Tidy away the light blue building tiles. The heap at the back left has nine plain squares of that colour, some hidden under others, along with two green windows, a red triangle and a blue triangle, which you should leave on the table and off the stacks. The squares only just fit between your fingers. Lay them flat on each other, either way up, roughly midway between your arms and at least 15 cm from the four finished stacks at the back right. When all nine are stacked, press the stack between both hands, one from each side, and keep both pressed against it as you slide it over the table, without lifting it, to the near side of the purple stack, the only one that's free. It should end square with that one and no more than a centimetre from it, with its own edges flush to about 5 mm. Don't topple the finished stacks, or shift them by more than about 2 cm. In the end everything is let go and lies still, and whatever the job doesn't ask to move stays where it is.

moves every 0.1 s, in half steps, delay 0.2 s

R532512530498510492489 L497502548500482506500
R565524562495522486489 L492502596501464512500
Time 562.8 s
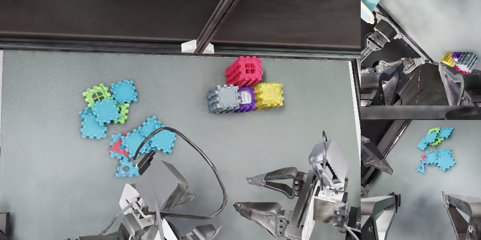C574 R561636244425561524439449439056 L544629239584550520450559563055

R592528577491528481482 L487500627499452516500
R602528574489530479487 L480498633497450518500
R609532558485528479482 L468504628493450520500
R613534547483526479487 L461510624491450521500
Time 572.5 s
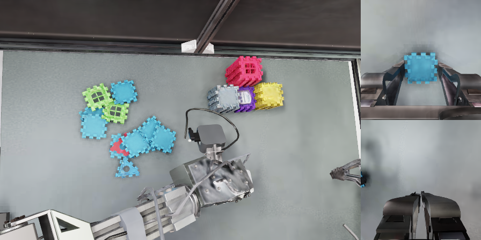C574 R619655252457590506410458493000 L554676243502599485401500488049

L494508492
L496504492
L494502492
L494502492
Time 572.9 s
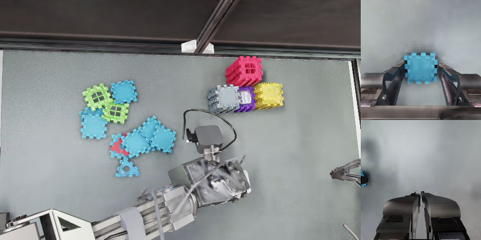C574 R619655252457590506410458493000 L554677243502599485401500488049

L496502492
L496500492
L498500494
hold
hold
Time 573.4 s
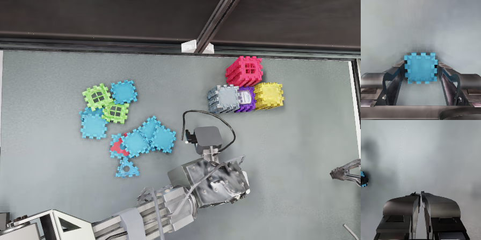C574 R619655252457590506410458493000 L554677242501599485401500488049

hold
L500498498500502500514
L500496500500502500507
L500496500500502500505
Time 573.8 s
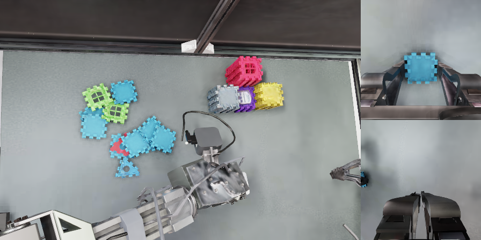C574 R619655252457590506410458493000 L553678242501599485401499488049

L500498500
hold
hold
L502480502
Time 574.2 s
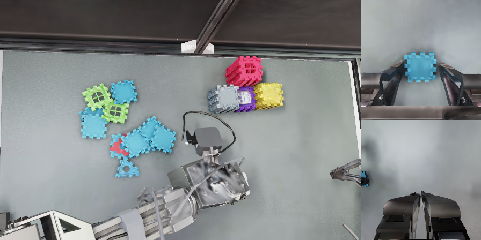C574 R619655252457590506410458493000 L553678242501599485401499489054

L502462502
L485446517
L470438532500504496500
L437456556498506496500
L409478577498504498500
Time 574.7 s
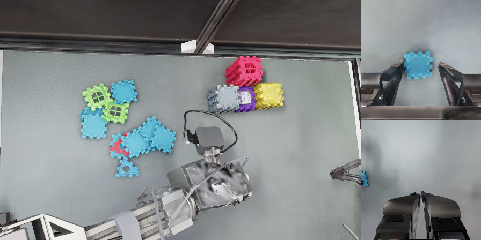C574 R619655252457590506410458493000 L552672242500599484400499491054

L395496588498502500500
L391502586498504500500
L391506582498504500500
L391506582498504500500
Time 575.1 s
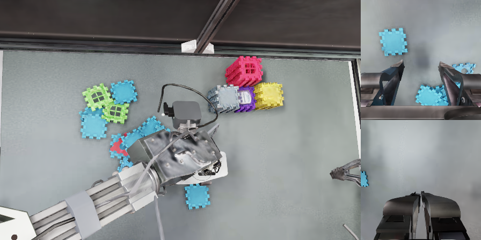C574 R619655252457590506410458493000 L537667253501598483400500497054

L391508582498504500500
L389508582498504500500
L398510574498504500500
L408510567
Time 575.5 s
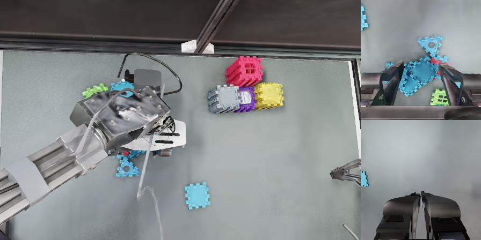C574 R619655252457590506410458493000 L516668268501598481400501503054

L427514548498502502500
L442514537
L461518520
L471522510
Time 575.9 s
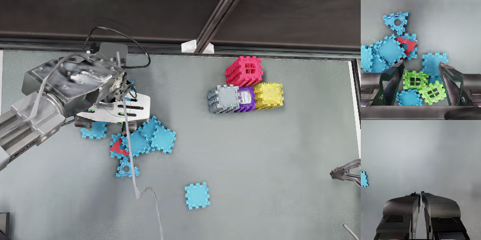C574 R619655252457590506410458493000 L504669277501598480400502505054

L482522503
L486522501
L490518501
L492516502
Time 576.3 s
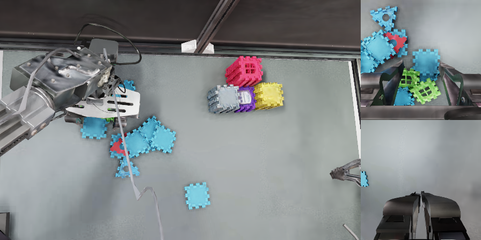C574 R619655252457590506410458493000 L501671278501598480400502506054

L492514502
L492514500
L492514500
L492514500
L492510502
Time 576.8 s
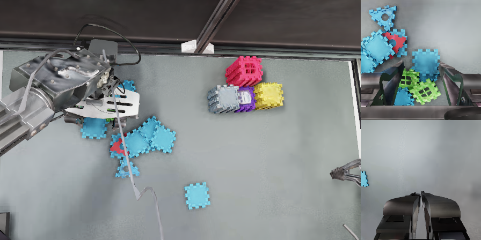C574 R619655252457590506410458493000 L501671278501598481400502506054

L496506502
hold
hold
hold
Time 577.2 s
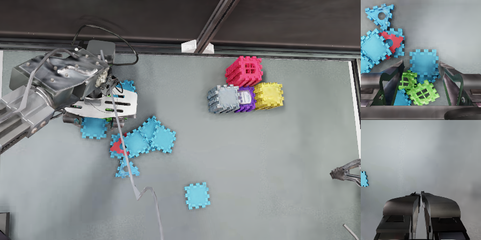C574 R619655252457590506410458493000 L500673278500598480400501505054

hold
L498506498498500500500
L496512496496500502500
L494516496
L494516494496500504500
L496510496
L498508496
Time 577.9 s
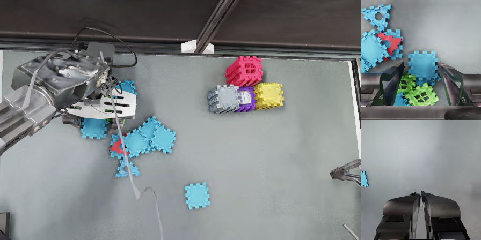C574 R619655252457590506410458493000 L499675278499598478400500505054

L498508496498500502500
L498510496496500502500
L496512496
L498510496498500502500
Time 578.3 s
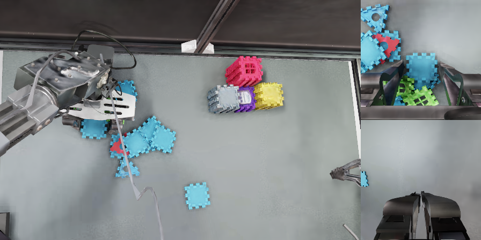C574 R619655252457590506410458493000 L499676277498597476400499505054

L498508498498500502500
L498506498
hold
hold
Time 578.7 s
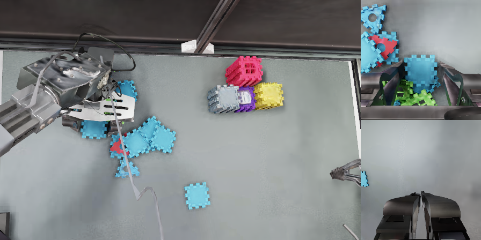C574 R619655252457590506410458493000 L498678276497597475400498506054

hold
hold
L500500500500500500488
L500500500500500500488
L500500500500500500492
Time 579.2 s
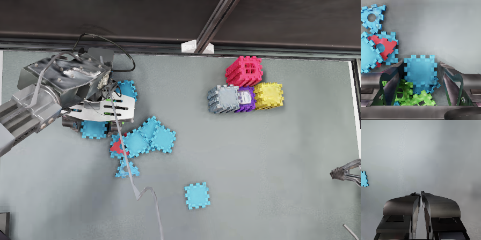C574 R619655252457590506410458493000 L498678276497597475400498506052

L500500500500500500494
L500500500500500500494
L500500500500500500494
L492496498500500500504
L484492495
L484472495
L490456499
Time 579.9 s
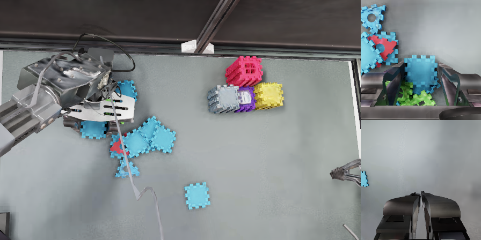C574 R619655252457590506410458493000 L498678276497597474400498506049

L517448489500496500500
L539446478502494498500
L576458462502494496500
L601470448502496496500
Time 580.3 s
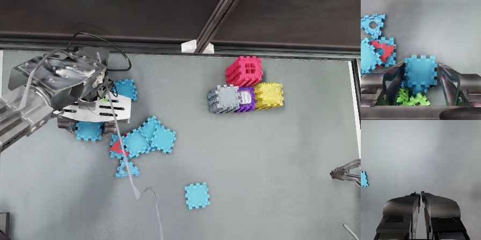C574 R619655252457590506410458493000 L497673274496596473400497504049

L614480441502494496500
L618490437500494496500
L616494437500494496500
L618496435500494496500
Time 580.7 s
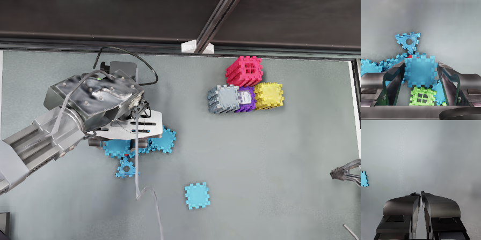C574 R619655252457590506410458493000 L512669266497596474400497499049

L618496433500492496500
L618494433500492496500
L614494437500494496500
L608494438500494496500
